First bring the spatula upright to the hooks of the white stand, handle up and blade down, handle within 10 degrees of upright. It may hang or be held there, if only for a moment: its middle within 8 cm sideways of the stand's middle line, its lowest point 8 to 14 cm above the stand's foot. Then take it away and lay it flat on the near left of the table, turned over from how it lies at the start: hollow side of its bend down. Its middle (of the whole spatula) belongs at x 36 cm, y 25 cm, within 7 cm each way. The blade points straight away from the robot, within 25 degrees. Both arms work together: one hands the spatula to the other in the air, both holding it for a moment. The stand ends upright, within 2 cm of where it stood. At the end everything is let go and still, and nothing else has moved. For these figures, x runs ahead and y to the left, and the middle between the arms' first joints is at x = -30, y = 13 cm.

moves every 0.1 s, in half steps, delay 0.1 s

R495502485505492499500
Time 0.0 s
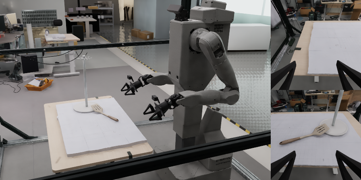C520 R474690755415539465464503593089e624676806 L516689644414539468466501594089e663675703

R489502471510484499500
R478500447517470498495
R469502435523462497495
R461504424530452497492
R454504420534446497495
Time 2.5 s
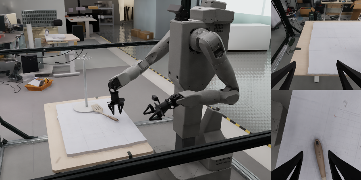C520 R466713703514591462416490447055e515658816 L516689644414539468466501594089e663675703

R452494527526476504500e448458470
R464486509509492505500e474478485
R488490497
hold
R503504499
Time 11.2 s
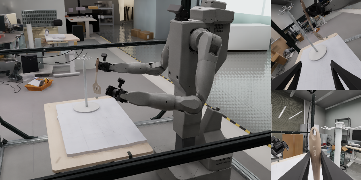C520 R427637765471465411405495532023e547668837 L456664696458515590581550529064e586670643

R568534408505462524490
R554522404502468524490
R549518397502470524490
R547520393501470522490
R543518391502472520490
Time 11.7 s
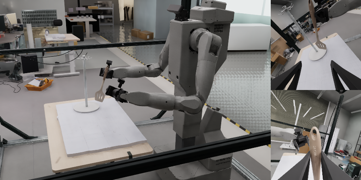C520 R445646742509468406403474500023e542670829 L456664696458515590582550529064e586670643

R540516389502472520490
R539514386501470522490e454502420
R538508385501470522490
R534500388500478516490
R532496394500484512490
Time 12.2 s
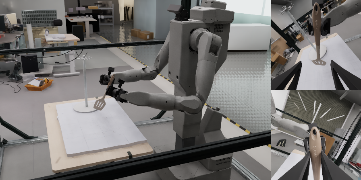C520 R457653714539476411413459473023e532671813 L456664696458515590582550529064e586670643

R525496417499492506490
R519494439e491496481
R514494460e492496498
R509498477
R496494491 L500498500500500500483
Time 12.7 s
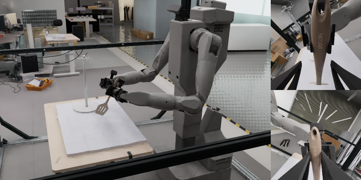C520 R464653696545477414416456468023e529671803 L456664696458515590582550529064e586670643

R501494491 L500498500500500500483
R501496494 L500500500500500500460
L500500500500500500460
L500500500500500500468
L500500500500500500483
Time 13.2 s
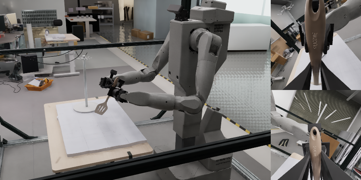C520 R464652695545477414416456469023e529671803 L456664696458516590582550529018e586670643

L500498500500500500483
L500498500500500500483
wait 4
R500500500500500500524
R500500500500500500524
R500500500500500500521
hold
hold
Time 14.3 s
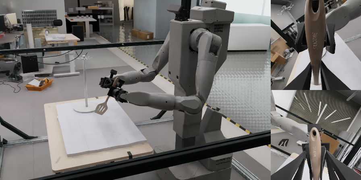C520 R464652695545477414416455469045e529671803 L456664696458516590582550529018e586670643

hold
hold
R494504515500500500514 L507500483496502500490
R488508528500500500514 L515498467490504501490
R487510553500500500509 L518500453476510505490
R489512575 L518500441462516510490
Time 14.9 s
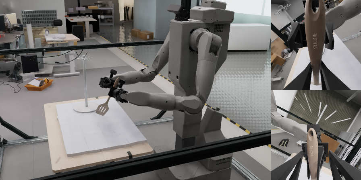C520 R463652697545476414416455469058e529670805 L458665695462519590583550524018e586669641

R503510585 L515500435448520513490
R521508582e523492588 L513500438445524514490
R531504565e523490583 L511508442444526513490
R530504552 L510516443442526512490
R521498536 L508524447442524515490
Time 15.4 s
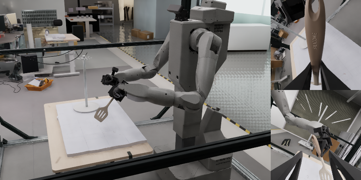C520 R465652715545477414417455468058e532669820 L463670681477556579578559481018e583659628

R518498520 L506526450444524516490
R511502509 L507536453444526513490
R504504505e497490521 L507542457443526510490
Re493488519 L501546463444526513490
R500502504 L499550467444526513490
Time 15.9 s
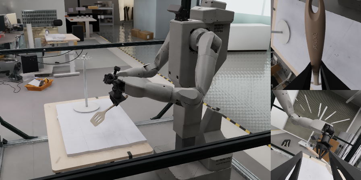C520 R469652718545476414416456469058e534668825 L466681670484587546562545436018e579652622

R495496504 L501560470445526511490e492482486
R497496501 L501566475445526511490e494484487
L498570471445526511490
Re493490512 L496574472446524512490
Re492490514 L496588484467516508490
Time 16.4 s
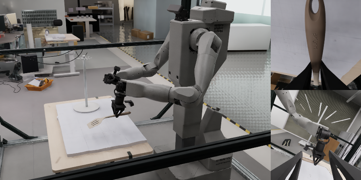C520 R468652718545476414416455469058e534667827 L466699662479598501540509409018e578650621

R498500503 L501602491485508503490e497504505
R495498504 L505592496495502497490e495498501
L501564491
L488526486
L490518494
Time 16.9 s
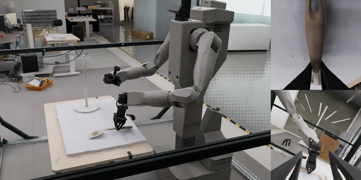C520 R468652719545477414416455469058e533666828 L468721659478597490534498406018e578651622

L495516501e492490493
Re496492511 L496512502e492486490
Re494492510 L498504499
L501504498
L504504498
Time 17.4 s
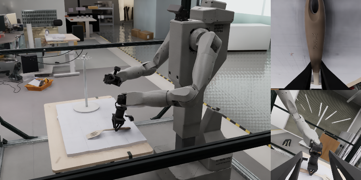C520 R469652718545477414416455468058e532665829 L465722659476597490534499406018e576650622

L504504500
L504504500
L503504502
L503504502
L502504501
hold
L503502499500500500524
L503502499500500500524
L502502501500500500520
L496496500
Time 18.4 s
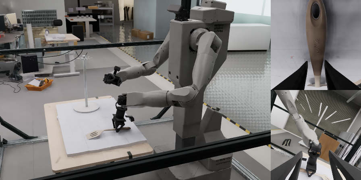C520 R468652719545477414416455469058e532665829 L466723660477597490534499406038e577650622

L492492498
L495494497
L497496498
L502482501500500500519
L505466503500500500519
L511436504499500502511
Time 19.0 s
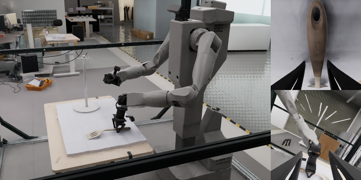C520 R468652719545477414416455469058e532665829 L467723660477597491534499406047e577650622

L515414502
L513408498e506460459
L509410496e499458462
L504426493
L502448497
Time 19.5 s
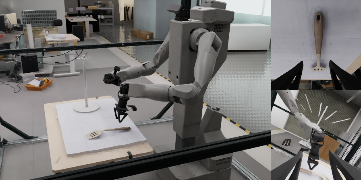C520 R468652719545477414416455469058e532665829 L470703663476597491534499406058e578644615

L503478499
L503496499
hold
hold
hold
hold
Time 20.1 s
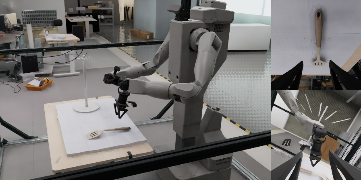C520 R468652719545477414416455469058e532665829 L470698663476597491534500406058e577642614

hold
hold
hold
hold
hold
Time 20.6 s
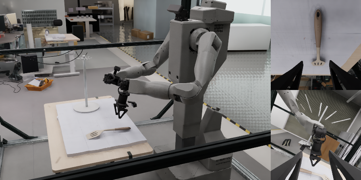C520 R468652719545477414416455469058e532665829 L470698663476597491534499406058e578642614

hold
hold
hold
hold
hold
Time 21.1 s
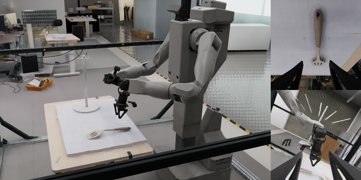C520 R468652719545477414416455469058e532665829 L470698663476597491534499406058e578642614

hold
hold
